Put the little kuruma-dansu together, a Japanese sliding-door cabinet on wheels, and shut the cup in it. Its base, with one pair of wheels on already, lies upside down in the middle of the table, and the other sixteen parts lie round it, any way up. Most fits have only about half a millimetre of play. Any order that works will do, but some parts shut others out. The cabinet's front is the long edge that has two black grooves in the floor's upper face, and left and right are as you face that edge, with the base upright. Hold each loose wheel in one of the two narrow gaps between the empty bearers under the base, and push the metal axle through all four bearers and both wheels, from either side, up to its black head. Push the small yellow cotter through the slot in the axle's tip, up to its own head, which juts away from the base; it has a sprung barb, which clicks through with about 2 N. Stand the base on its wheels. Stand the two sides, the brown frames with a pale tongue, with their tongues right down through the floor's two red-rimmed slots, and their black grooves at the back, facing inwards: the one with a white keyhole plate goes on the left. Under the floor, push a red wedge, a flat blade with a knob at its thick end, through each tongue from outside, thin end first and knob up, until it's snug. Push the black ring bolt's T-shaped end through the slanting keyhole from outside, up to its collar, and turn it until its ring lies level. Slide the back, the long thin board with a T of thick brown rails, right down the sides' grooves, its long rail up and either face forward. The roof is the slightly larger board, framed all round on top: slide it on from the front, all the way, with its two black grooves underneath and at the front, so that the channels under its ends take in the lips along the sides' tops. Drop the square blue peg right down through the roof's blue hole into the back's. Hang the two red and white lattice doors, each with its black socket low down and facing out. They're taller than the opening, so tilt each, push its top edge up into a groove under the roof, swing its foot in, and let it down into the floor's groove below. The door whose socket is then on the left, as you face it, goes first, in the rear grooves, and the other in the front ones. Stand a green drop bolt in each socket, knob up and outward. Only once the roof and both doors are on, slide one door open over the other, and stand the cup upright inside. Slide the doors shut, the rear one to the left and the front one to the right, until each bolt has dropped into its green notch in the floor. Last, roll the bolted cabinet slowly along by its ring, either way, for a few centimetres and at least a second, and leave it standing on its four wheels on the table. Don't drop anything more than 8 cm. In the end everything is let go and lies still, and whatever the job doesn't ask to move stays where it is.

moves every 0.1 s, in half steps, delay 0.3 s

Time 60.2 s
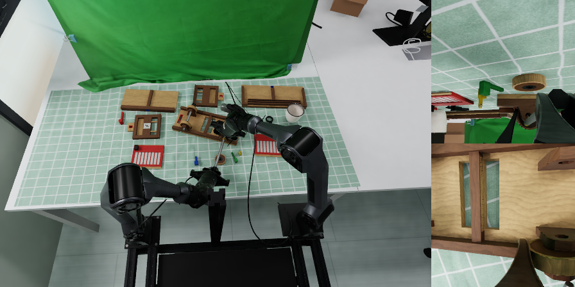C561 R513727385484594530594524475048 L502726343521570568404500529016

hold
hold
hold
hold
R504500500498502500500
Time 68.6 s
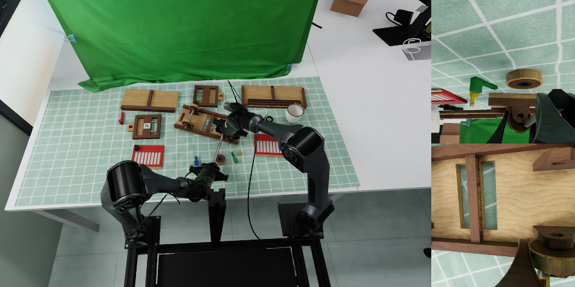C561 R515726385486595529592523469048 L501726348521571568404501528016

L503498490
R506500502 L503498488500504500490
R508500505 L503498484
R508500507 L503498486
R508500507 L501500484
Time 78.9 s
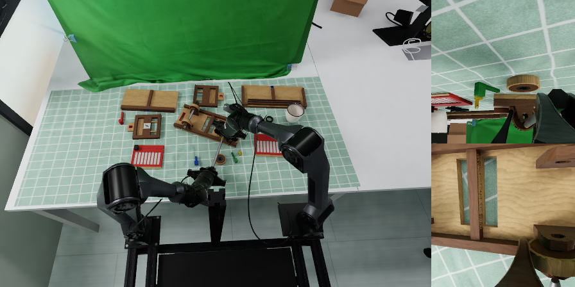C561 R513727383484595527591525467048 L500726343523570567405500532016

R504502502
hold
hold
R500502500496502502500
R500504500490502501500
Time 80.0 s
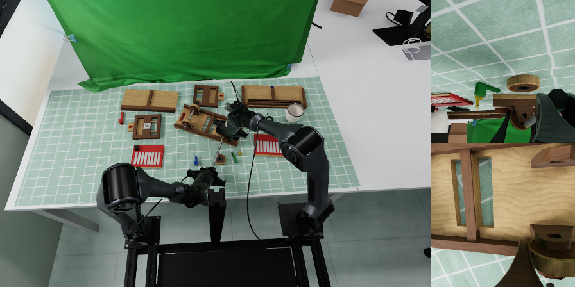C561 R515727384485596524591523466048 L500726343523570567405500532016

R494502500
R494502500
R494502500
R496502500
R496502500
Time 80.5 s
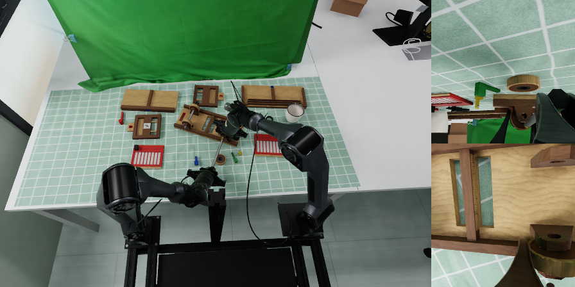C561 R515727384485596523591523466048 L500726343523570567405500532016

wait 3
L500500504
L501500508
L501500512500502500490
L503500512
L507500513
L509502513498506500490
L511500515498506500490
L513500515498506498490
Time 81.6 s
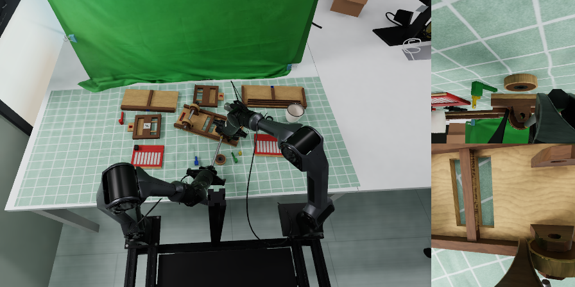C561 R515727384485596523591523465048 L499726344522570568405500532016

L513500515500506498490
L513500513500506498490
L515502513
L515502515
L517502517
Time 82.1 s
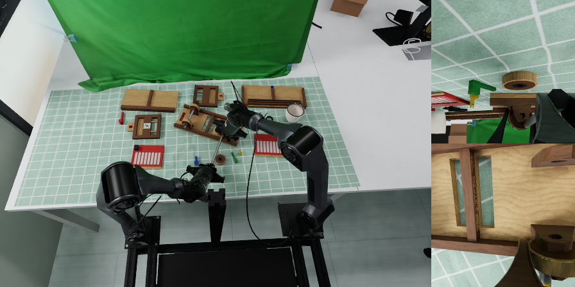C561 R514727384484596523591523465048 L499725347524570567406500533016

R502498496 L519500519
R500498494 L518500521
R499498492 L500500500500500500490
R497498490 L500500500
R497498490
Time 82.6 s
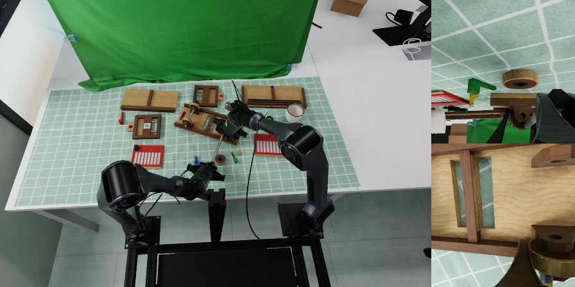C561 R515727385484596524590524465048 L500726349524571566406501533016

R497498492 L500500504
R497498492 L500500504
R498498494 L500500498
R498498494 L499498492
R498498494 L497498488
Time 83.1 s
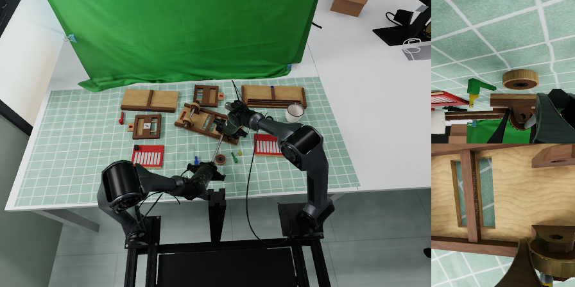C561 R515727385484596524590524464048 L499726349524571566406501534016

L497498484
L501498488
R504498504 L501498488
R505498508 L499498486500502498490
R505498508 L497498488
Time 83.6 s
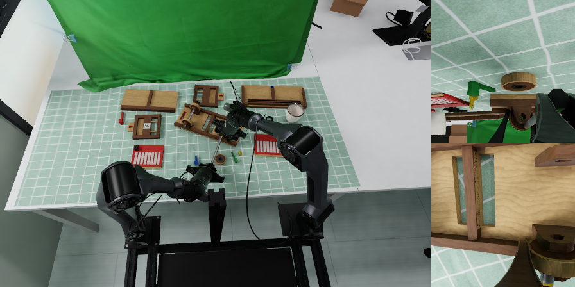C561 R514727384484596523591523465048 L499726347524571567406500534016

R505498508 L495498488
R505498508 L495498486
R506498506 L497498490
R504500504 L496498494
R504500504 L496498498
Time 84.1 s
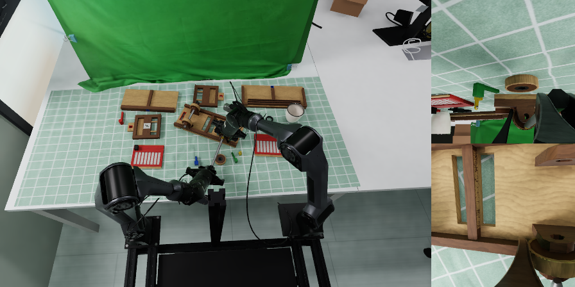C561 R514727383484596523591523465048 L499726344525571566407500536016

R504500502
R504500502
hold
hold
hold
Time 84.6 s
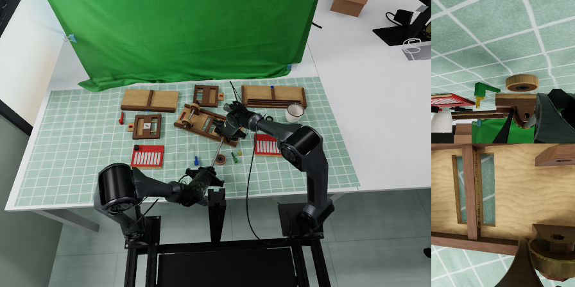C561 R514727383484596523591523465048 L498725343525570566407500536016

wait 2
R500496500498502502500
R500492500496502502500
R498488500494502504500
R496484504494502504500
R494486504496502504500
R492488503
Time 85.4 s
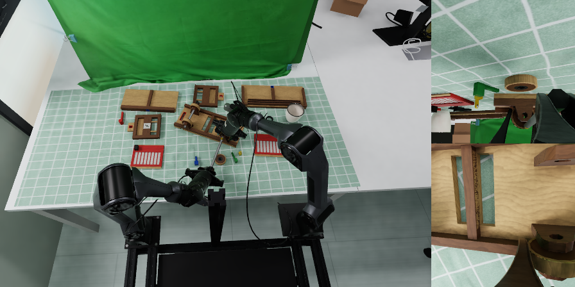C561 R514727383484596521591523464048 L498725343525570566406500535016

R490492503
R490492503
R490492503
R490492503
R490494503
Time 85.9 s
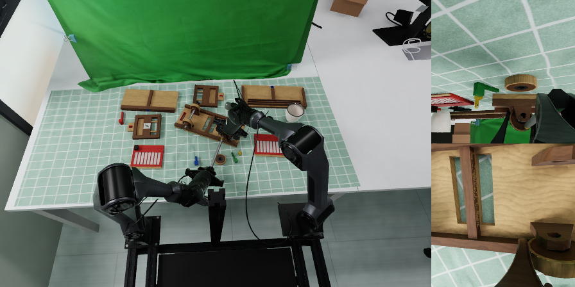C561 R515726383484597519591522464048 L498725343525570567406500535016

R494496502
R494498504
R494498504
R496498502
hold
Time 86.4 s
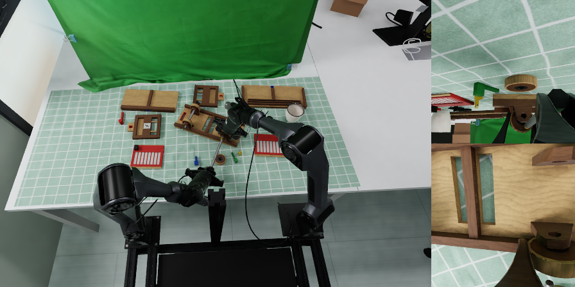C561 R515726383484597518590522463048 L498725343525570566406500535016

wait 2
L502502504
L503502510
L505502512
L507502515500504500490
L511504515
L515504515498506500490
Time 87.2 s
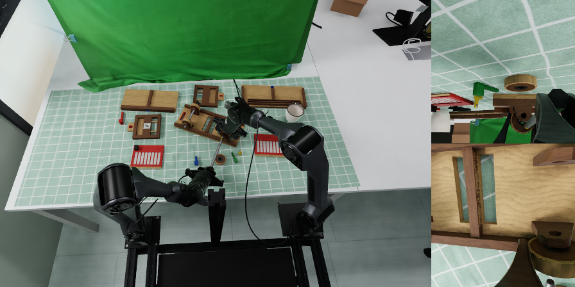C561 R514725383483597519590523463048 L498725343525570567406501534016

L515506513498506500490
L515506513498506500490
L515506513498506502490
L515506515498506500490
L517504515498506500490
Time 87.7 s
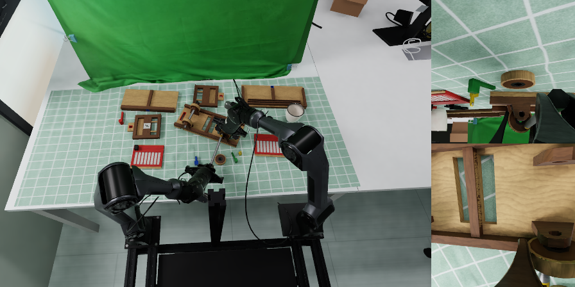C561 R514725384483597519590523463048 L498725346525570567406501534016

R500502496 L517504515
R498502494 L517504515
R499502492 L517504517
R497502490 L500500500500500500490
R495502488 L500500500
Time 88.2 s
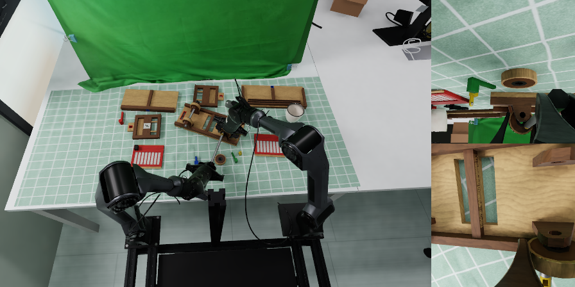C561 R515725385483596521590524463048 L499725349526570566406502535016

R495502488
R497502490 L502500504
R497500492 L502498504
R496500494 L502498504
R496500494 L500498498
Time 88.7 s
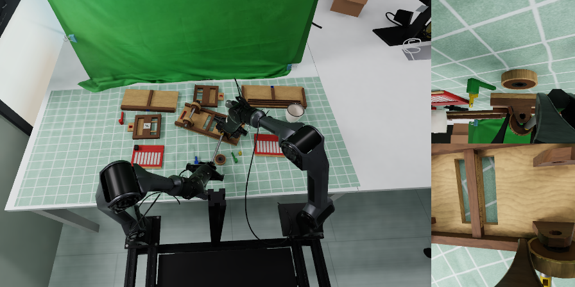C561 R515725385483596521589524462048 L499726349526571566406502535016

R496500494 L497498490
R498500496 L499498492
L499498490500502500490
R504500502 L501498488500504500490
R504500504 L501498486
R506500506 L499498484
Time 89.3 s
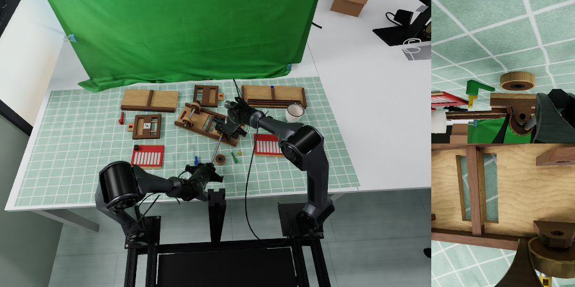C561 R514725384482596520590524463048 L498726347525571566406501534016

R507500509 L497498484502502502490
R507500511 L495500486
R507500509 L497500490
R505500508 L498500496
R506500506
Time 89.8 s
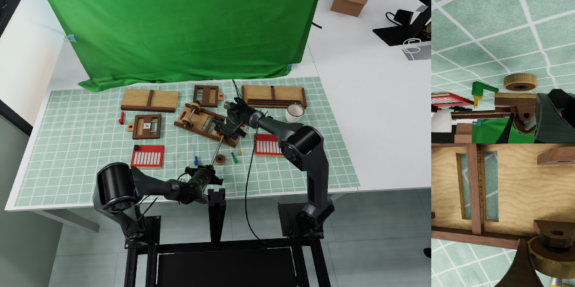C561 R513725383482597519590524463048 L498725344526570566407500536016

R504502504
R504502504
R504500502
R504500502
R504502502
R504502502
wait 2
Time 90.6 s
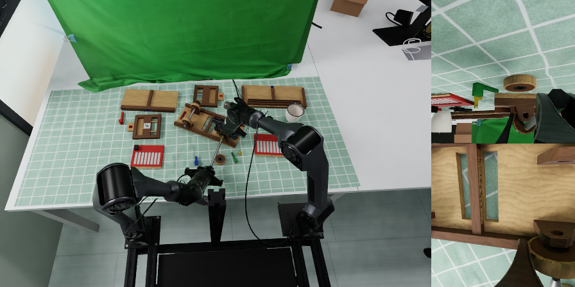C561 R513725383482597519590524463048 L498725344526570566407500536016

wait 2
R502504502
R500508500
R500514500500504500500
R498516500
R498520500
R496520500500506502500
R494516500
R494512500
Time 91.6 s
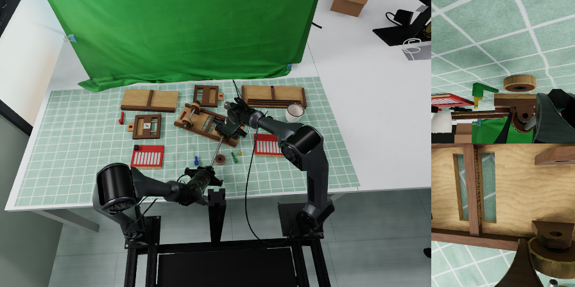C561 R514726383483597519590523463048 L498725344526570566407500536016

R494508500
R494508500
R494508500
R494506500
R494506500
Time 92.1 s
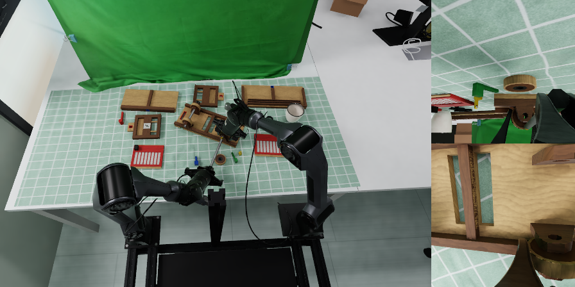C561 R514727383483597519589523462048 L498725344526570566407500536016

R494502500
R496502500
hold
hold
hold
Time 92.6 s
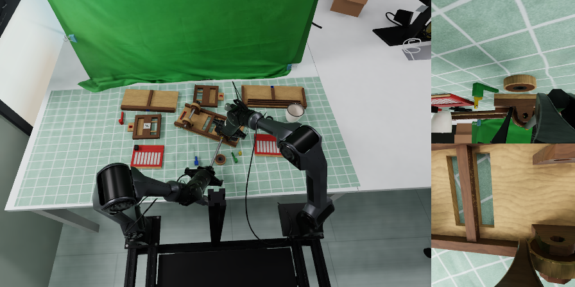C561 R514728384483597519589523461048 L498725344526570566407500536016

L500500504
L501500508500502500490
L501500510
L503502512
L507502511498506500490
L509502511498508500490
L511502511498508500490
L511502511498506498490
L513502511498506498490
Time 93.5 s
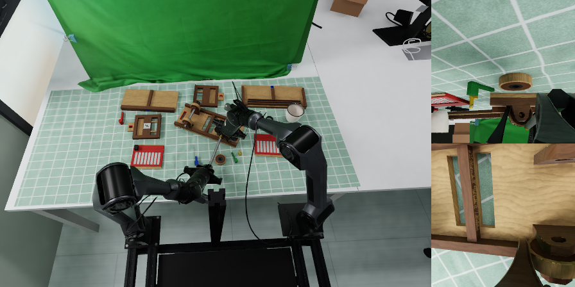C561 R513728384483597519589524461048 L497725346525570566407500536016

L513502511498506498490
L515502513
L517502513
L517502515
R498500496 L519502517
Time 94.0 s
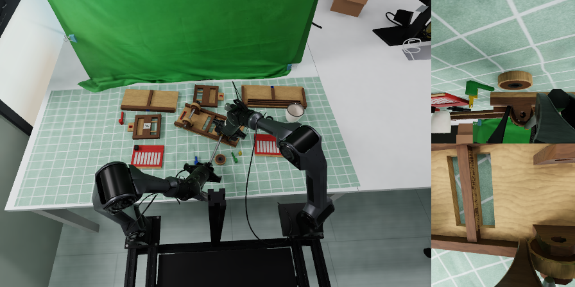C561 R514728384483597520589524460048 L497725348527570566408500539016

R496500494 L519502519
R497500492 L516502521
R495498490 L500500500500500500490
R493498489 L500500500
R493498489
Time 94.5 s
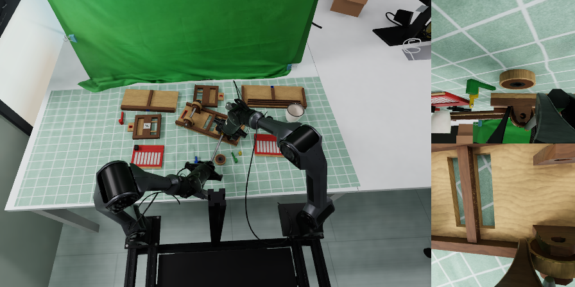C561 R515728385483596521589524460048 L498726349528571565408501539016

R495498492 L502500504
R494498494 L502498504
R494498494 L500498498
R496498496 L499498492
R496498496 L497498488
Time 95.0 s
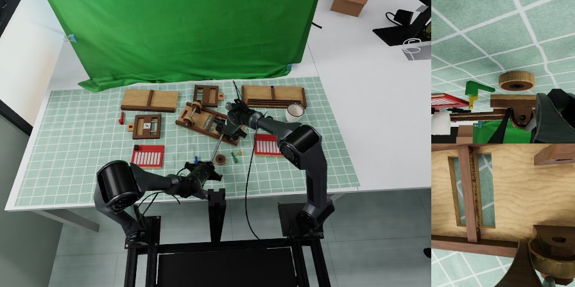C561 R514728385483596521589524460048 L498726349527571565408501539016

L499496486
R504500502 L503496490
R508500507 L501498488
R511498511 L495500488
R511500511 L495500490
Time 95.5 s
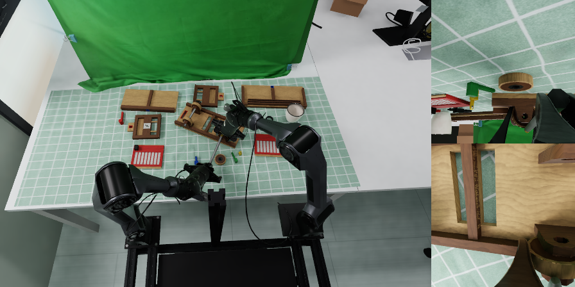C561 R512728383482597519588524460048 L497726347528571565408500539016

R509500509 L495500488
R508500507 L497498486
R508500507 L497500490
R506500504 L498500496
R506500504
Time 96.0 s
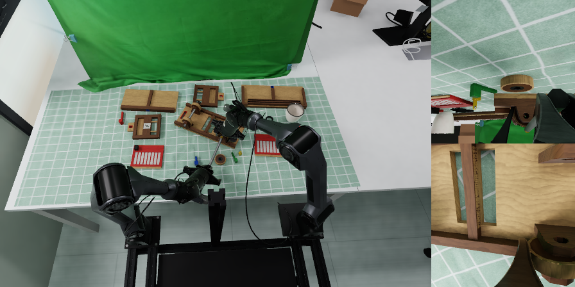C561 R512728383482597519589524460048 L496725345528571565408500539016

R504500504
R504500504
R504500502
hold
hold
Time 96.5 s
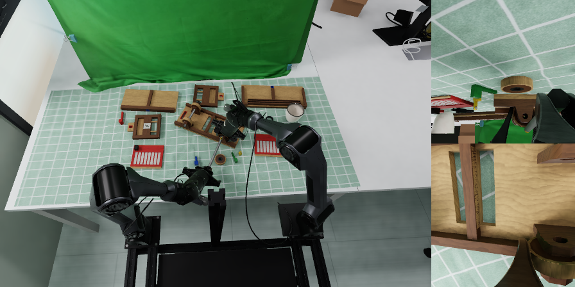C561 R513728383483597519589524461048 L496725344528571565408500539016

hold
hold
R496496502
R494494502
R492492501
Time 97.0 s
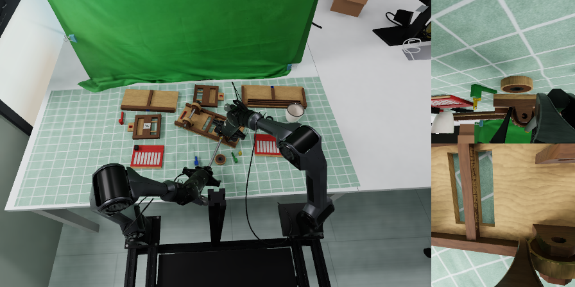C561 R513728383483597519589523461048 L496725344528571565408500539016

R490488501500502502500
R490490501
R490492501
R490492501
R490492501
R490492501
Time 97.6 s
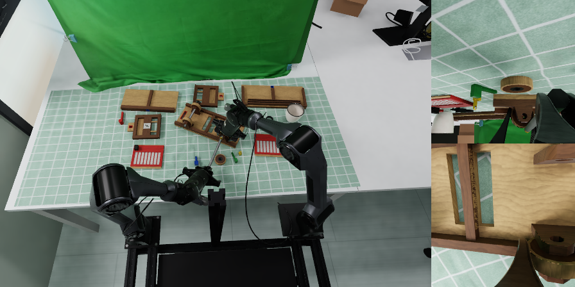C561 R514728383484597519589523460048 L496725344528571565408500539016

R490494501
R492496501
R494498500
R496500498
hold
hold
